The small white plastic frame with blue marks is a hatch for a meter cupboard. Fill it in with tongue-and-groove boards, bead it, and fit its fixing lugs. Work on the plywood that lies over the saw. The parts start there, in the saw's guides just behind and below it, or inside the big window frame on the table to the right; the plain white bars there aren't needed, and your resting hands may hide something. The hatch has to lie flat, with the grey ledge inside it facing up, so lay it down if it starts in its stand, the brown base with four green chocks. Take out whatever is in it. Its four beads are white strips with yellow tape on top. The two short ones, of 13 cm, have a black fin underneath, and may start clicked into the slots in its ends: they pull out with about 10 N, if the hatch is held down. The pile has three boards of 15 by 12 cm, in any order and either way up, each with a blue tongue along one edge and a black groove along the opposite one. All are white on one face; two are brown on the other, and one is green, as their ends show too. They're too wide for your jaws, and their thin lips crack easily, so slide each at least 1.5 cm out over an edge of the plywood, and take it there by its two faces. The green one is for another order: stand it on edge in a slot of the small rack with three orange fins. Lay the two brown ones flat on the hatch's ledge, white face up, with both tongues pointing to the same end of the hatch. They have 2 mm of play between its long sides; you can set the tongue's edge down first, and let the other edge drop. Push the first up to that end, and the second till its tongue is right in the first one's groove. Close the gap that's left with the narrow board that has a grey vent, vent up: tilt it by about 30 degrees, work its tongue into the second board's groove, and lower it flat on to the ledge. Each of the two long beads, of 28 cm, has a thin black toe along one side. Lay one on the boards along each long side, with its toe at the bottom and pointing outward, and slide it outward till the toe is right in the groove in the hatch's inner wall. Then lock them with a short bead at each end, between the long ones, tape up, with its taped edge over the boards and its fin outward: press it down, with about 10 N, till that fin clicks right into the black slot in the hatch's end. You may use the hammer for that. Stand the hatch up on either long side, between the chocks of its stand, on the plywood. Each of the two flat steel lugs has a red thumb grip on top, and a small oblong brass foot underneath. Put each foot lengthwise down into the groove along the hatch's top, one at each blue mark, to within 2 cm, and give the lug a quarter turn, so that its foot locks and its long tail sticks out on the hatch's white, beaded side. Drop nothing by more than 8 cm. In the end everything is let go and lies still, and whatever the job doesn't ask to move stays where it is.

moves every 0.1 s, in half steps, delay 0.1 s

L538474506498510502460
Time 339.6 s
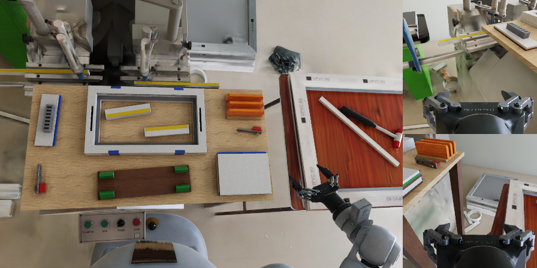C572 R620731290471560575593500536102e595698159 L388729290530558576593499464102e416699160

L577446514496520504460
L599432521498526506460
L601436519498526506471e438452495
L589450514498522504483e436446495
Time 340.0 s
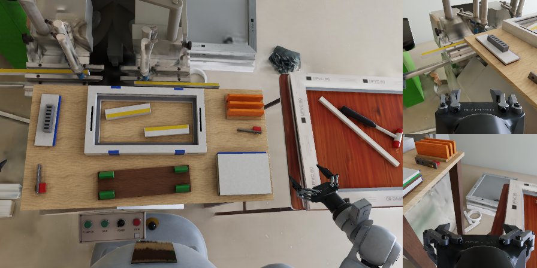C572 R620731290471560575593500536102e595698159 L402719293538560571588501453056e410697161

L574466508496520506492
L568470509496518504500
L546478508498512502500
L548482508500512502500e460466508
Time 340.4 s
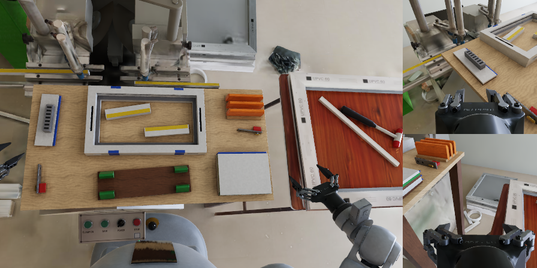C572 R620731290471560575593500536102e595698159 L416712295544562565582502443044e400690162

L561480511498514504500e447456515
L570480509496518506500
L548486506498514502500
L546492504496514502500
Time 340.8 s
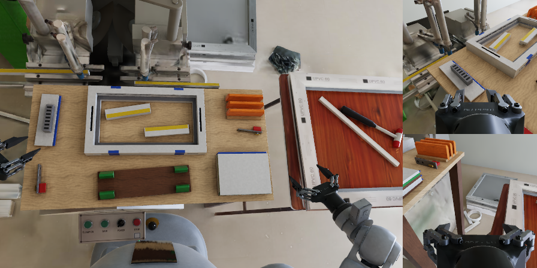C572 R620731290471560575593500536102e595698159 L428707297549564559575503434044e389680167

L561488509496514504500e433420531
L570486509496518506500e430412545
L546492502498514504500
L544492506498512504500
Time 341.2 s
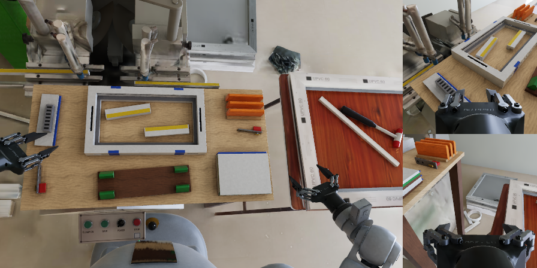C572 R620731290471560575593500536102e595698159 L439705299554566553568503427044e377667174

L559488509498514504500e453440560
L572486509498520504500
L546492506498512502500
L544494508498512502500e473454557
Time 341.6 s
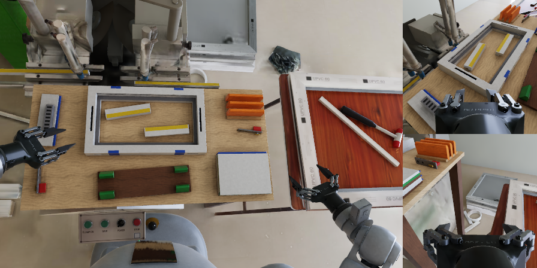C572 R620731290471560575593500536102e595698159 L451702301557568546561503420044e369657186

L559492509498516504500e470446582
L569490511498518506500
L542494508498512504500
L545496510498512504500
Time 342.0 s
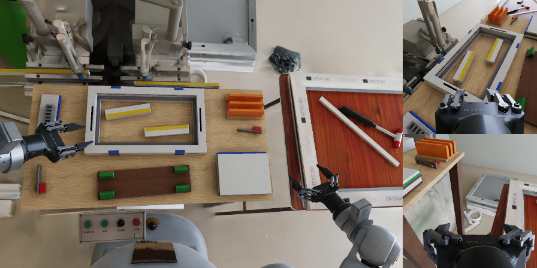C572 R620731290471560575593500536102e595698159 L462700303560570539552503415044e364648202

L557496513496514502500
L569498511496518504500
L541500510498512504500
L545500512500512502500
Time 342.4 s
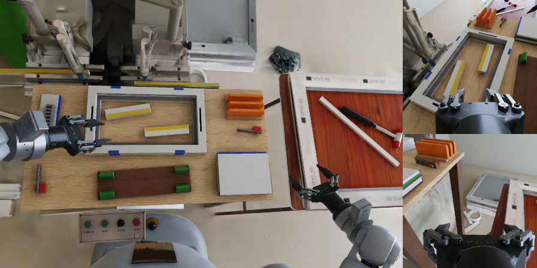C572 R620731290471560575593500536102e595698159 L474700304562572531543502410044e363640219

L559502515498514502500
L569506513496518504500
L541506510498512504500
L541508512500510504500
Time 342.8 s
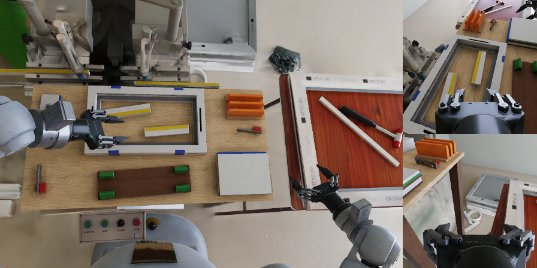C572 R620731290471560575593500536102e595698159 L486700306564573524533502406044e366632236

L557514513498514502500
L565516513498516502500e547442594
L541512514498510502500e539446564
L529512513498508504500
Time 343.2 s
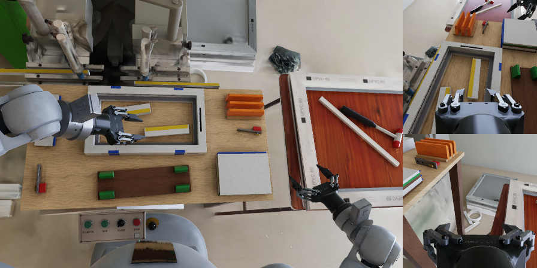C572 R620731290471560575593500536102e595698159 L497702308565574516523501403044e372625251

L531512511498508504500
L532512508498508502500
L526506509500506500500e532466535
L520506507500504502500e531460527
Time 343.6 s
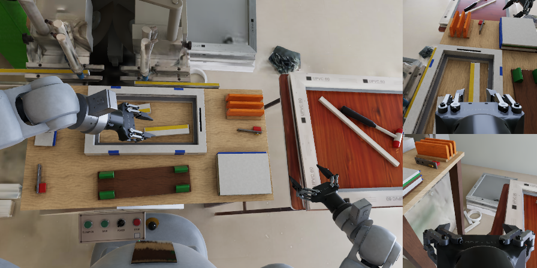C572 R620731290471560575593500536102e595698159 L503704310564576512518500402044e378619260

L512506507500504504500
L510506506
L510504506500502500500
L510504504e521474513
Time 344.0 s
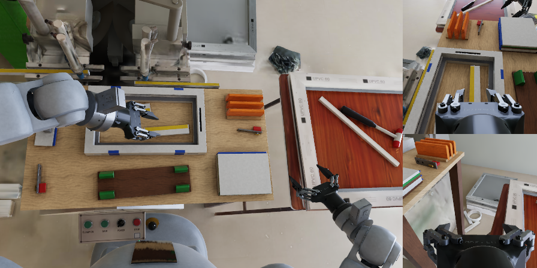C572 R620731290471560575593500536102e595698159 L506705311564576510515501401044e383615264

L510502504500504500500e523468513
L506504506
L506504504
L504502502
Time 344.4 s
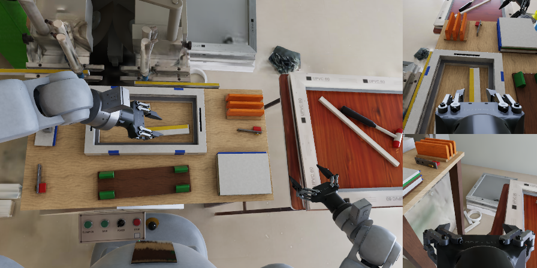C572 R620731290471560575593500536102e595698159 L508706311564576509513500401044e386611267

Le508490504
Le506490502
hold
hold
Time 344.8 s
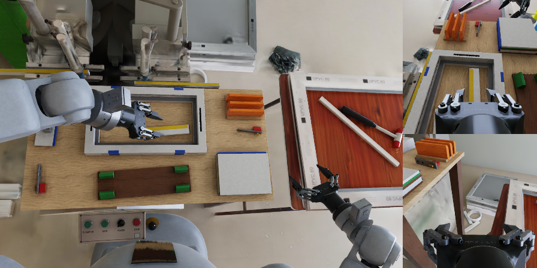C572 R620731290471560575593500536102e595698159 L509706311564576509513500401044e387609267

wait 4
L506514502
L512526501
L512532497
L510526498
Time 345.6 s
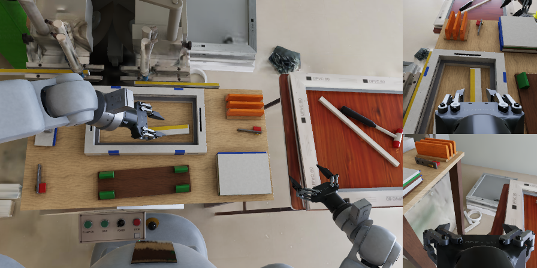C572 R620731290471560575593500536102e595698159 L510709311564576509513501401044e389610269

L508520500e517496515
L506516500e515494513
L502510500
L500508500
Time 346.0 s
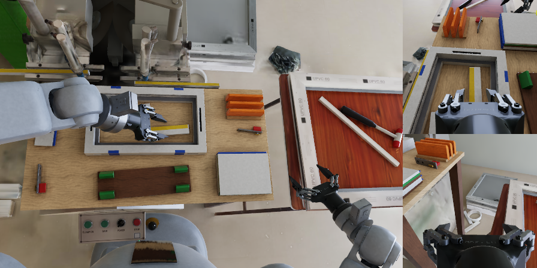C572 R620731290471560575593500536102e595698159 L512712312564576509513501401044e391610272

L500512498
L500514498
L500514498
L500514498
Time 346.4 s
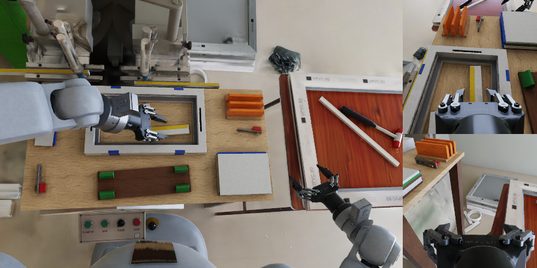C572 R620731290471560575593500536102e595698159 L512714312564576509513501401044e392610273

L498508498498502500460
L498504498498502500460
L500502500500500500468
L500502498500500500475
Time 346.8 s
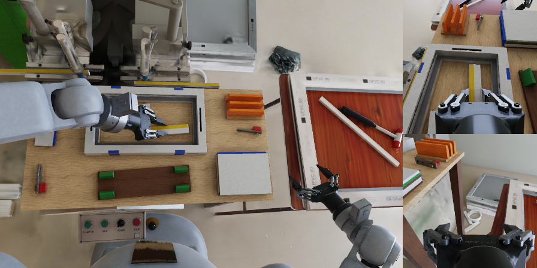C572 R620731290471560575593500536102e595698159 L512715312564576508513500401026e392611273

L502502496498500500474
L502502494498500500474
L500502496
L500502496
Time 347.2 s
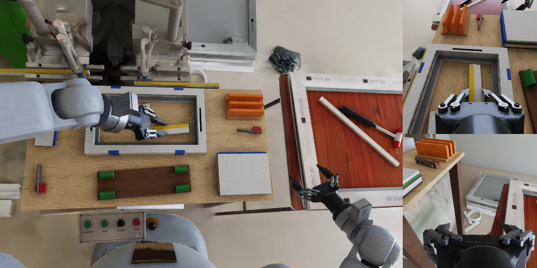C572 R620731290471560575593500536102e595698159 L512715312564576508513500401026e392610272

L500502496
L500502496
L500502496
L500502496
L500502496
L500502496
L500502496
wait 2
L492464496500502500490
L486426493500504500490
L468426496504510498490
L449454486504514498490
L441474485500512500490
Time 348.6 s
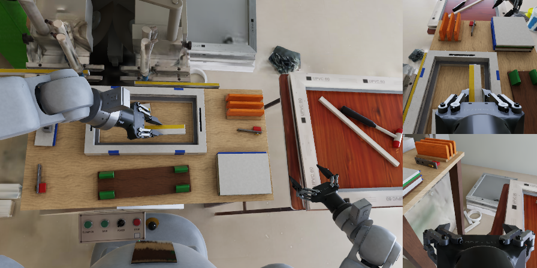C572 R620731290471560575593500536102e595698159 L508706309564577505508500400026e388607267

L443478483502514498490
L437486483502516498490
L435492481500514498490
L435490485502514500490
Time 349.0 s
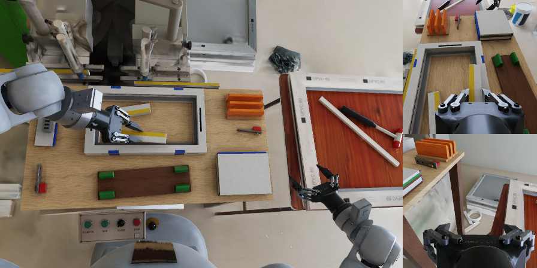C572 R620731290471560575593500536102e595698159 L494703302564577496495499400026e379609256

L433490485502516500490
L435490487502514498490
L435494487502514498490
L435496485502514498490
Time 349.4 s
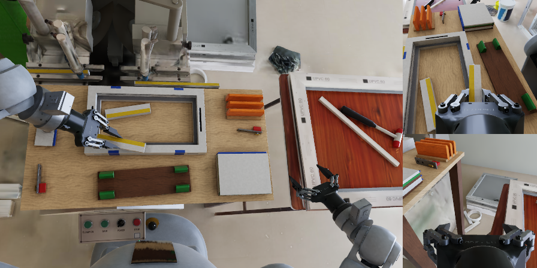C572 R620731290471560575593500536102e595698159 L480702297563577487482498402026e373613246

L435494485502514498490
L433496485502514500490
L433498485504516500490
L435498485504514498490
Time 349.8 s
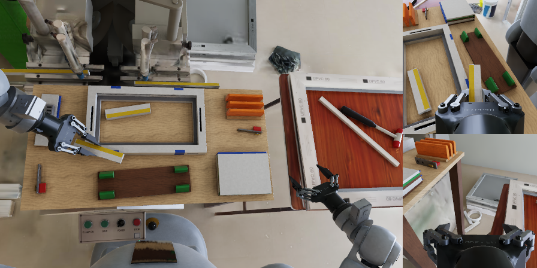C572 R620731290471560575593500536102e595698159 L466703291561577480470499405026e369618238

L435502485502514498490
L433506485502514500490
L437508487502512500490
L464502496502508498490
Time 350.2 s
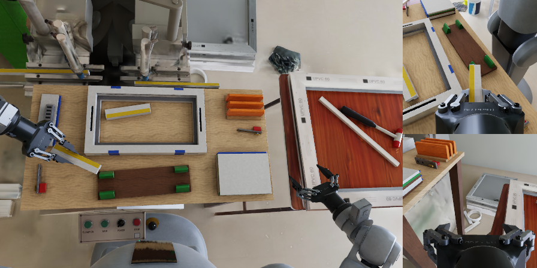C572 R620731290471560575593500536102e595698159 L454704286559577474460499408026e366623232

L478514501
L480526501502504500490
L480530497e502488506
L484522501500502500490e504484508
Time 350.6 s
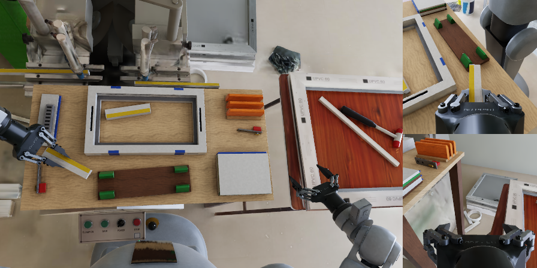C572 R620731290471560575593500536102e595698159 L448709284558576471455499411026e365626230

L486516503
L488512505502502500490
L492506504
L496506506e504482508
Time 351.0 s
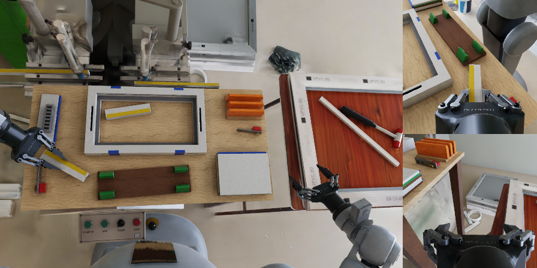C572 R620731290471560575593500536102e595698159 L446712283557576470454499411026e365624231

L498510506e507476512
L496508506
L498506506
L498508508
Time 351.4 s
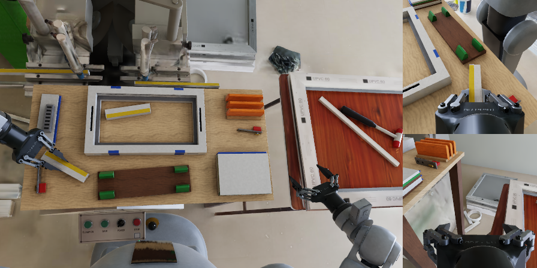C572 R620731290471560575593500536102e595698159 L446714283557576469454499411026e366622232

L496506506e507480512
L496502506e506480510
L496500506
L496500506
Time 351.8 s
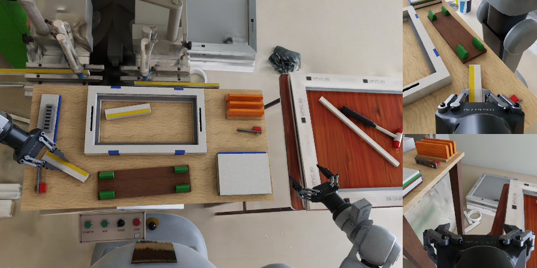C572 R620731290471560575593500536102e595698159 L446715283557576469454499411026e367619233

L496500506
L496500506
L496500506
L496500506
L498500504
hold
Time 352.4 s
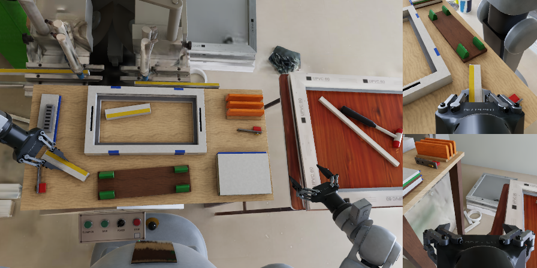C572 R620731290471560575593500536102e595698159 L445715284557576470454500411026e367619233

L500500500500500500516
L500500500500500500516
L500500500500500500515
L502498498500500500505
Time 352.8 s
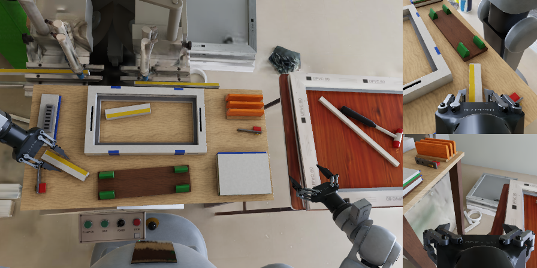C572 R620731290471560575593500536102e595698159 L445715284557577470454500411038e367619233

hold
L504498498
L504500498
L504500498
L502454496
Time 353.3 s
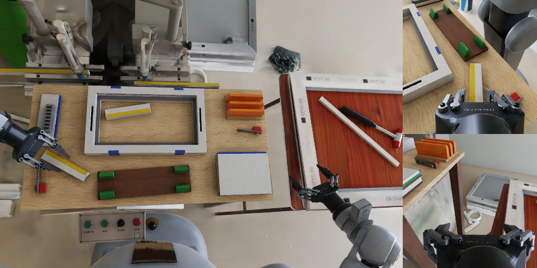C572 R620731290471560575593500536102e595698159 L445715284557577471454500411041e367619233

L502408496
L506434504
L506480502e502490498
L504498496e502492502
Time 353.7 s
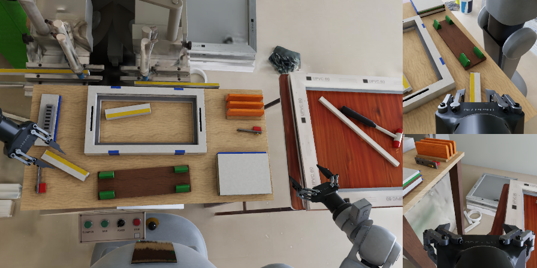C572 R620731290471560575593500536102e595698159 L445704284557577471454500411041e366619229

L502498496
L502498496
L502498496
L502498498
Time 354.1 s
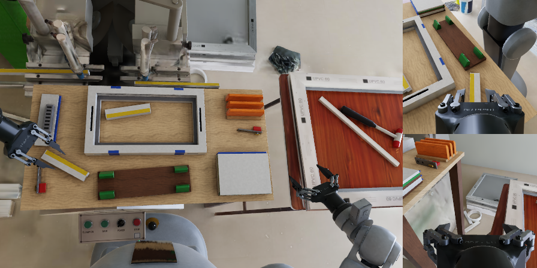C572 R620731290471560575593500536102e595698159 L445704284557577471454500411041e366617230

L504500498
L504500498
L502498498
L502498498
L502498498
L502498498
L523498521500490502500
L544500542500480504500
L546502546500478506500
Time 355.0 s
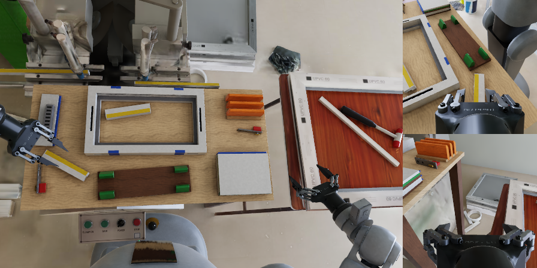C572 R620731290471560575593500536102e595698159 L448704288558577474460499408041e368615232

L546504544500478506500
L548502548500476506500
L548502544500478506500
L548502544500478506500
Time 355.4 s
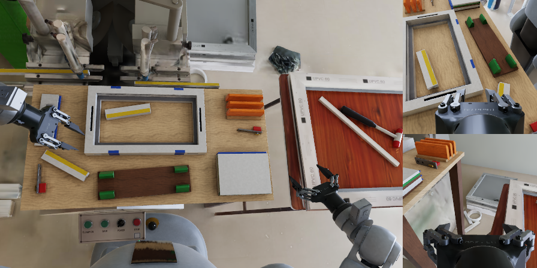C572 R620731290471560575593500536102e595698159 L457705299558580485477499403041e372609239

L550502546500476506500
L546504544500478506500
L548504544500478508500
L548504546500478508500
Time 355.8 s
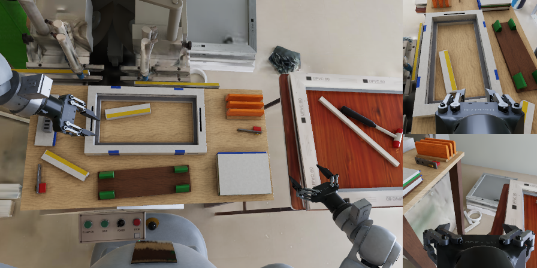C572 R620731290471560575593500536102e595698159 L467705309556583496496498400041e377603246

L546502542500480506500
L527502525500488502500
L521500521502490502500
L523502525500488504500
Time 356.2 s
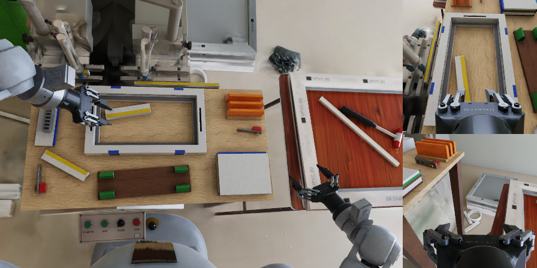C572 R620731290471560575593500536102e595698159 L474706316553585503507499400041e382600253

L525500519500490504500
L519500517500492502500
L517500513500494500500
L513500511500494500500
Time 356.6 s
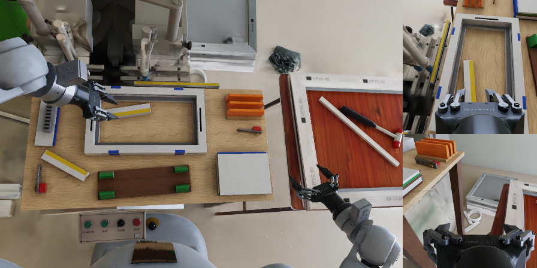C572 R620731290471560575593500536102e595698159 L478706321551586508516499401041e386598257

L510500510
L510500508500496502500e521478511
L508500508e524476509
L506500506500498502500
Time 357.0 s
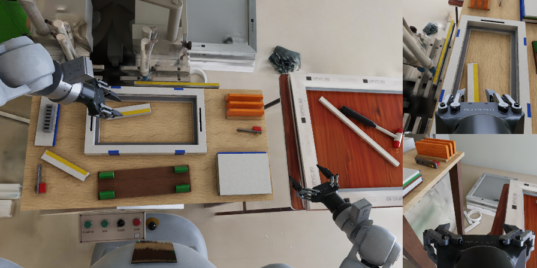C572 R620731290471560575593500536102e595698159 L480706323550586509520499402041e388597259

L506502508500496500500
L504500506
Le510488504
Le510488502
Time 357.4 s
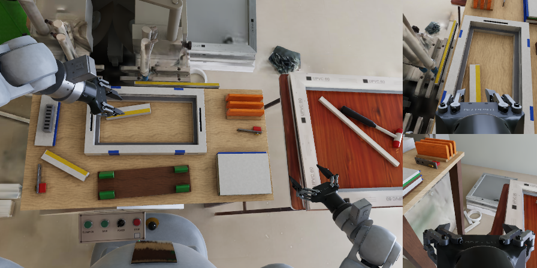C572 R620731290471560575593500536102e595698159 L481706324550586511521500402041e390595260

hold
hold
hold
L506514502
L512528501
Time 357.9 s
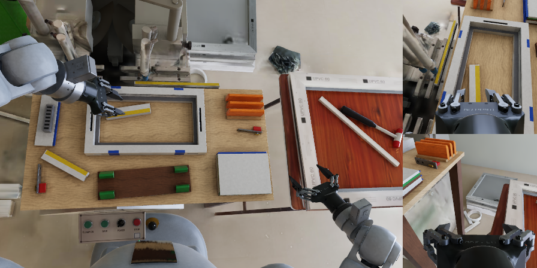C572 R620731290471560575593500536102e595698159 L481706325549586511521500402041e391594260

L512532497
L512522499
L510516502
L508514500
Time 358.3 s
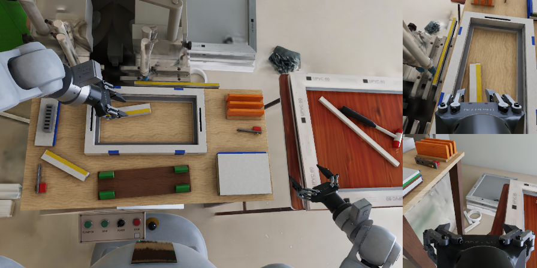C572 R620731290471560575593500536102e595698159 L483712325549586511522500402041e393595264

L504508500
L504508500e510496506
L504510500e510496508
L498514498
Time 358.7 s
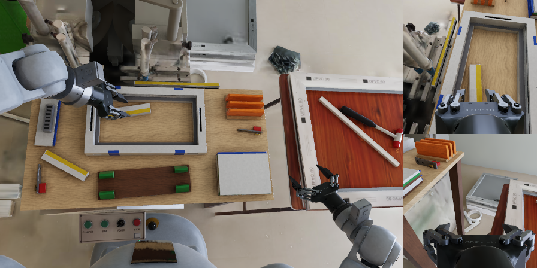C572 R620731290471560575593500536102e595698159 L484713325550586511521500402041e394596265

L498514498
L500512498
L500506498500500502460
L500504498500500502460
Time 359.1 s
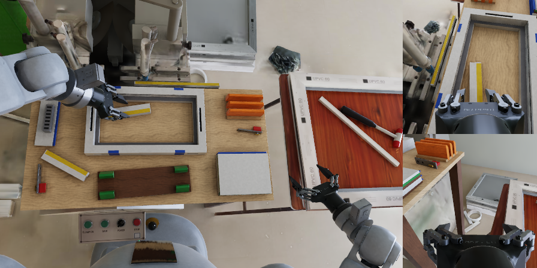C572 R620731290471560575593500536102e595698159 L484715325549586511522500402035e394596266

L502502496500500500470
L502502496500500500474
L502502496498500500474
L500502496498500500474
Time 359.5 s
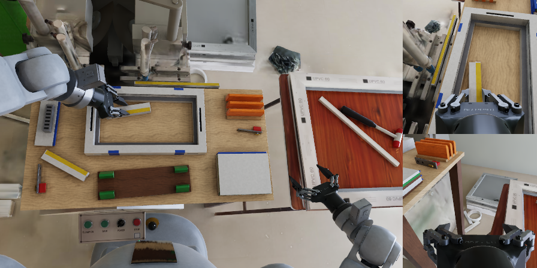C572 R620731290471560575593500536102e595698159 L484715325549586512522501402026e395596266

hold
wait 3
L503464488
L507424480500502500490
L516426463
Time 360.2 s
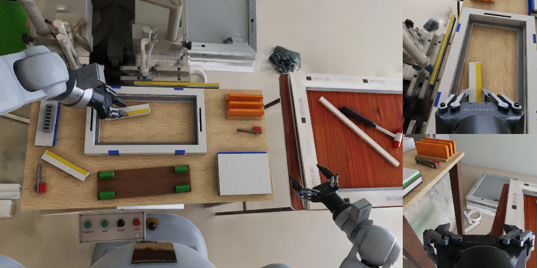C572 R620731290471560575593500536102e595698159 L484711324548587510522499402026e394594264

L521456443502504498490
L523472427500506498490
L523480429500506500490
L523488427500506500490e501476472
